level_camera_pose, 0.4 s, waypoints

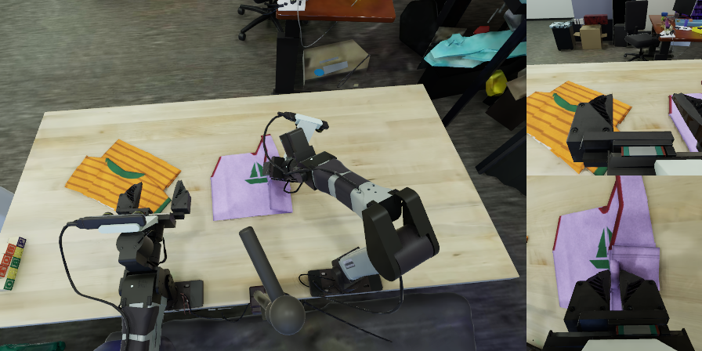R 15 788 443, -41 81 42, 91 41 7, 12. L -294 685 352, -6 4 100, 100 2 6, 93. Camera 851, -1 87 48, 100 1 0
R504697361459581542591541507012 L427671338494504600600502506093

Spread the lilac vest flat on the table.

R512673369435560548571570509000
